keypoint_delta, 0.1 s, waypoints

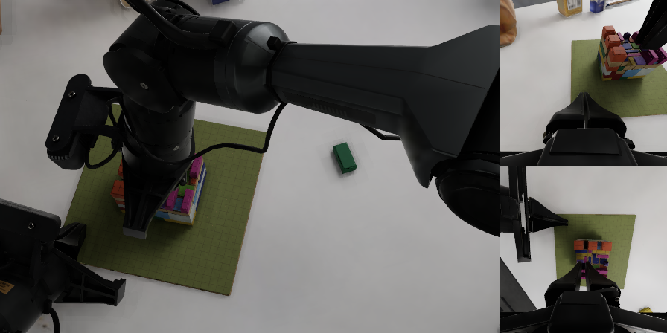R -108 615 252, -14 99 -4, 20 7 98, 6. L -201 674 217, 21 68 70, 96 0 -29, 0. Camera 688, -2 92 40, 100 2 0

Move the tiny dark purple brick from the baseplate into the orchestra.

R496506493498499506496499494 L501501499498506494498506494
